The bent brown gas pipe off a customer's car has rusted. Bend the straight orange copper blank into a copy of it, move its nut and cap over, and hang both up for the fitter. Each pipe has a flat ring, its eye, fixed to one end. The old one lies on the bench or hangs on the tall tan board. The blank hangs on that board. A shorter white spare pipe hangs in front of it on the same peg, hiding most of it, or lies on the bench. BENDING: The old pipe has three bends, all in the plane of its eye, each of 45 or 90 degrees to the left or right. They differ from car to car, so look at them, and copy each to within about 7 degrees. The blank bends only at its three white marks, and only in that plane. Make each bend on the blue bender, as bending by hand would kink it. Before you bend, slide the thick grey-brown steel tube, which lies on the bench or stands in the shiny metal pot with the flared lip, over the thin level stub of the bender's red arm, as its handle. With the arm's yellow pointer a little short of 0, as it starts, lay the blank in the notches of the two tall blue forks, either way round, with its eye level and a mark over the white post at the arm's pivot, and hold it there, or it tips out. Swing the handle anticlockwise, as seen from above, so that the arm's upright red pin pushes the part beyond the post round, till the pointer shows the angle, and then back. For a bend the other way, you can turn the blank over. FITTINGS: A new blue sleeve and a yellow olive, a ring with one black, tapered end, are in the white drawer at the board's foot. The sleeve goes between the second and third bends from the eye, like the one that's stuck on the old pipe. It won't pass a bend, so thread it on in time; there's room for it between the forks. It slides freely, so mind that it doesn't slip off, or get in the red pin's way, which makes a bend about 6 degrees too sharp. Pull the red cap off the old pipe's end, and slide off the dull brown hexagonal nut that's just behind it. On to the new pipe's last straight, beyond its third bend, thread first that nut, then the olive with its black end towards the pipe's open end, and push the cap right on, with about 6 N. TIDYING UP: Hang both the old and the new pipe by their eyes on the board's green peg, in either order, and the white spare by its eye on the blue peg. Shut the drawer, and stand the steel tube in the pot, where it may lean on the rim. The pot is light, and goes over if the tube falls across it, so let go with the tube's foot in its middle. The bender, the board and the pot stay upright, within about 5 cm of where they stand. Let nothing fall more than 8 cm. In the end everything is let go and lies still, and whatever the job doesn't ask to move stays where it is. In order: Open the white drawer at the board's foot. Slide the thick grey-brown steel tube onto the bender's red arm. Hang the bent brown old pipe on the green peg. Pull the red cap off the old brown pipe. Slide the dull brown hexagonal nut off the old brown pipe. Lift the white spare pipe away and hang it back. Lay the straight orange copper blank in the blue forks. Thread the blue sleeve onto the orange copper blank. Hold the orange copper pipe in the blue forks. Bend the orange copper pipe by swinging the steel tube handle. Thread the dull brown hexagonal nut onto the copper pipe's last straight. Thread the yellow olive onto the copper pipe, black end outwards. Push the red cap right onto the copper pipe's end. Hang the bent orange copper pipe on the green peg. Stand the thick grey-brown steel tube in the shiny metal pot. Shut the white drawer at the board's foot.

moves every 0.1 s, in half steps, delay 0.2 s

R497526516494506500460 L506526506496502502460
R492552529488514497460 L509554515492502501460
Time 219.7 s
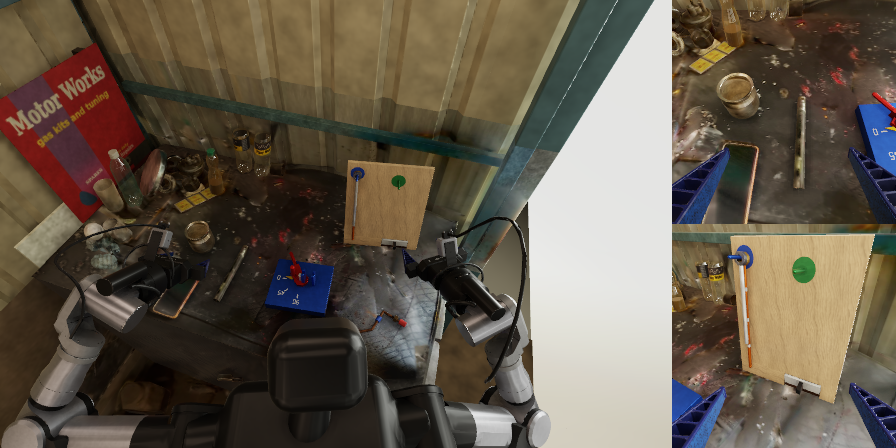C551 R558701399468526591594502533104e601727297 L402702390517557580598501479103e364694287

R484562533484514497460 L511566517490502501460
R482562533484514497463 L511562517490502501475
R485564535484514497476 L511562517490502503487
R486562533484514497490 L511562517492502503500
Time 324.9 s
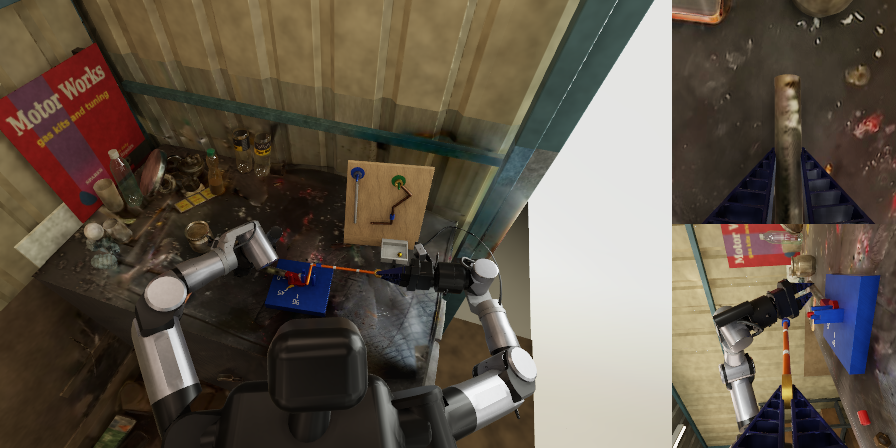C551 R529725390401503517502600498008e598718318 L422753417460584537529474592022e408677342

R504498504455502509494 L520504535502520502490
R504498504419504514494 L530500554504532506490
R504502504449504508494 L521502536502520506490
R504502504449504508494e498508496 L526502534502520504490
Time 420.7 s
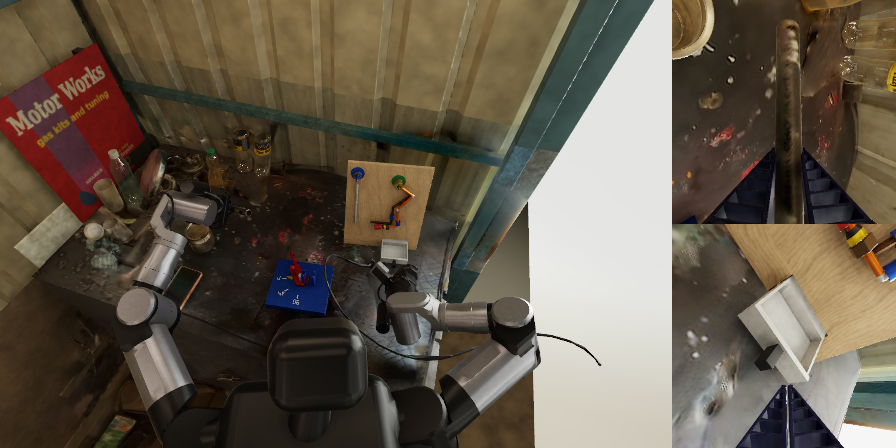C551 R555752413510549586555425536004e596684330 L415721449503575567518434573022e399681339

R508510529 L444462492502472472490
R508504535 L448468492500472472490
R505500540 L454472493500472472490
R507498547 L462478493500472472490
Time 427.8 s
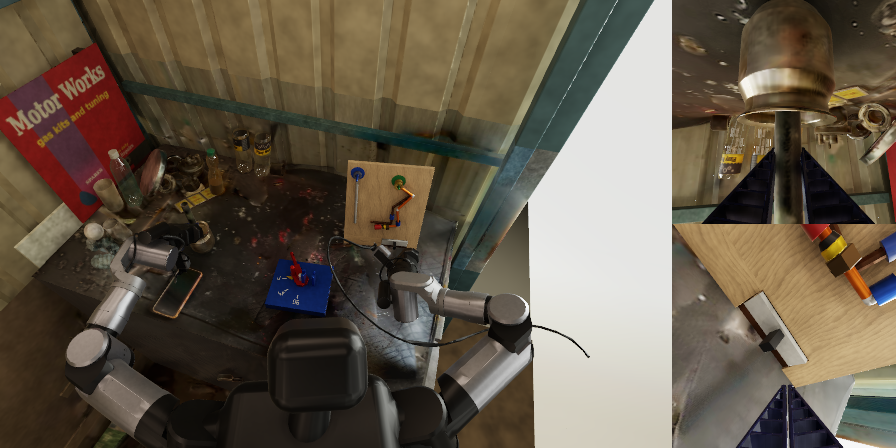C551 R557749425511550586555425537004e594683331 L383733442502563578400500503022e376692319

R493452463500498500540 L500504498498500502514
R493450463502498500540 L498504498500498500525
R491452463502498500524 L502504498500500500517
R493470479500498500512 L496488476498500500509
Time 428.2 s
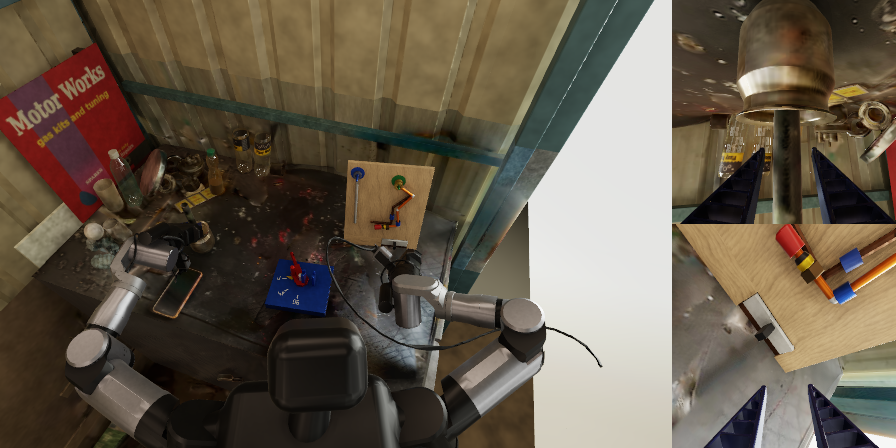C551 R557740417511550586555425537042e597678327 L383732443502562579400500503046e375692319

R494488496 L495470454
L496458446
L502466448
L501478462
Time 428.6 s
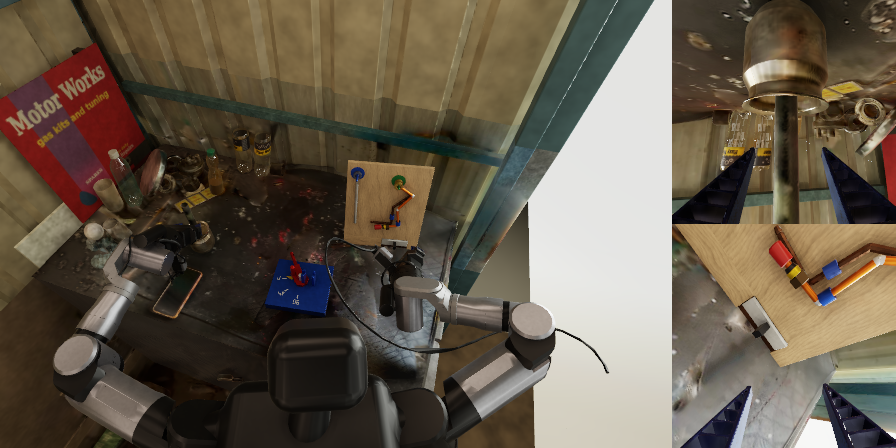C551 R556735413510550586555425537060e598676324 L382728437502562578400501503059e373688314

L500484470
L500486472
L498484474
L500490478
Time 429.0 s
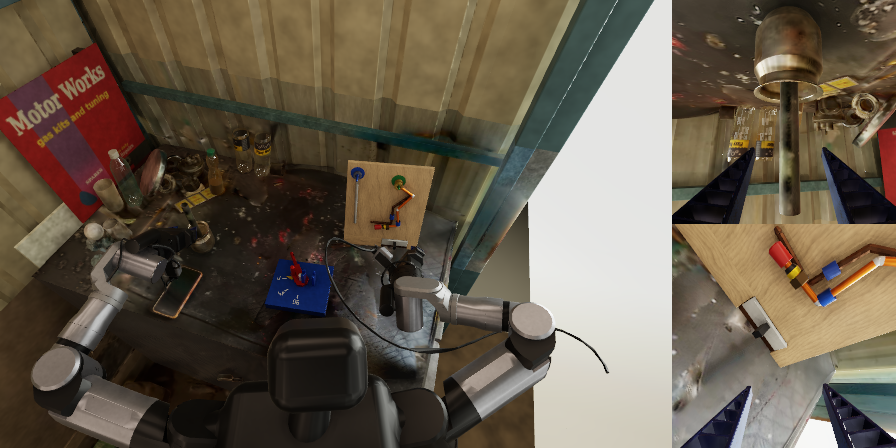C551 R556735413510550586555425537060e598676324 L382722429503562578400500503059e370683307

L499492484
L499496486
L499496488
L497496490
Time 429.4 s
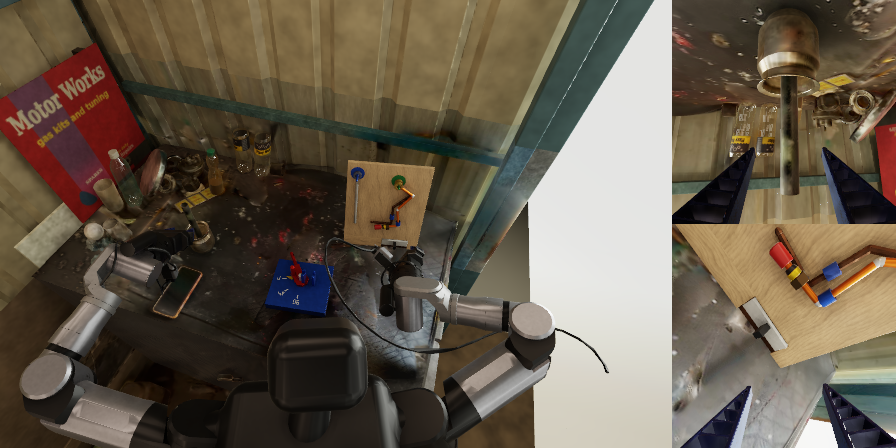C551 R556735413510550586555425537060e598676324 L382719426503562578400500503059e369680303

L497496490
L497496488
L499498492
L498502496
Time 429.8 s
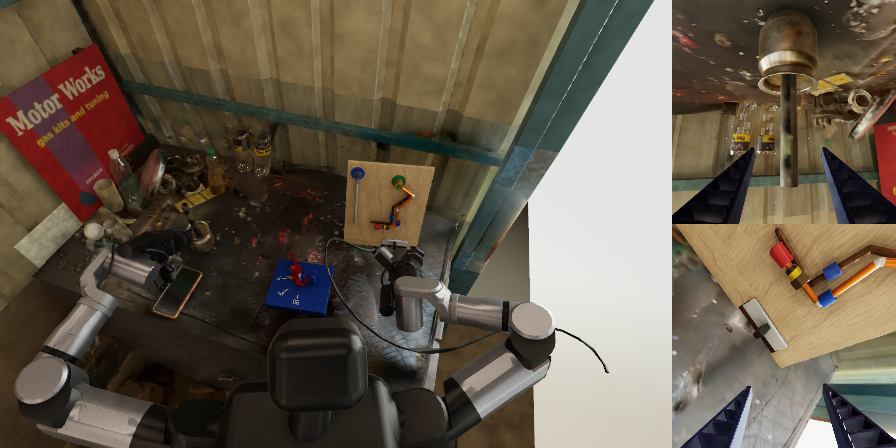C551 R555735413510550586555425537060e598676324 L382717424503562578400500503059e368679301

L498504498
L498504498
L498504498
L498504498
L498504498
L498504498
L496504498
L496502500
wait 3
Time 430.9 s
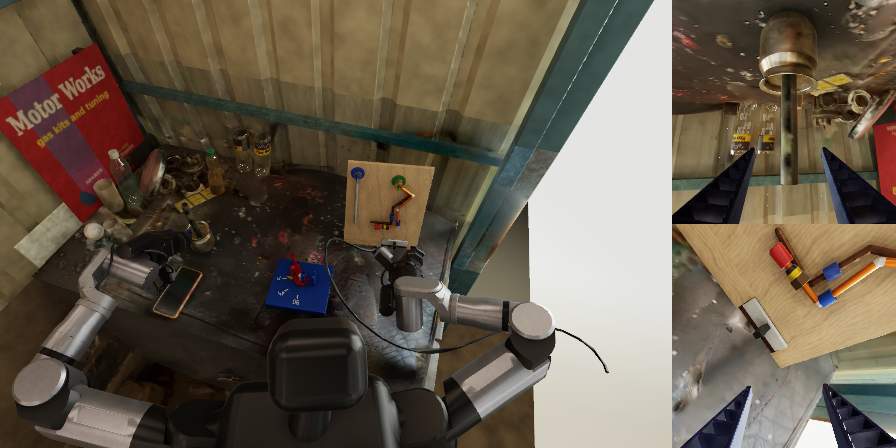C551 R556735413510550586555425537060e598676324 L382717423503562578400500503059e368678301

hold
hold
hold
hold
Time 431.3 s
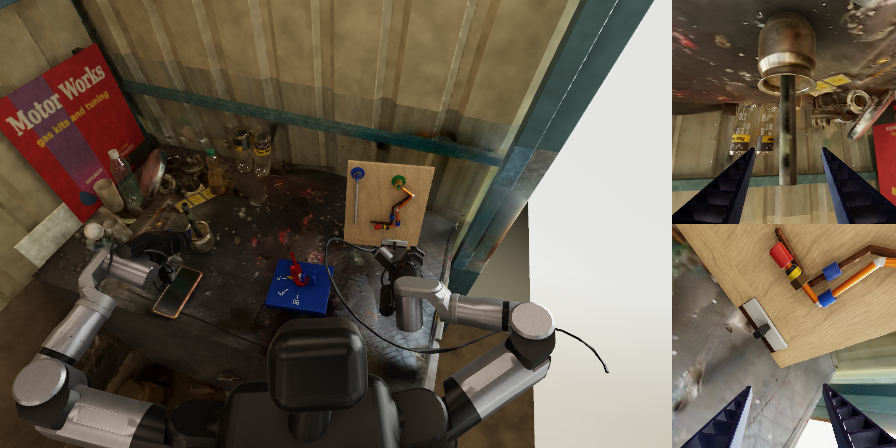C551 R556735413510550586555425537060e598676324 L382717423502562578400500503059e368678301

hold
hold
hold
hold
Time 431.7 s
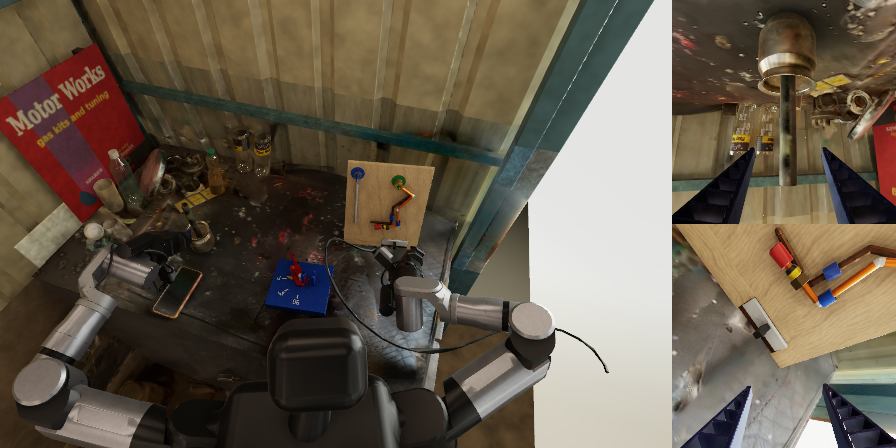C551 R556735413510550586555425537060e598676324 L382717423502562578400500503059e368678301

hold
hold
hold
hold
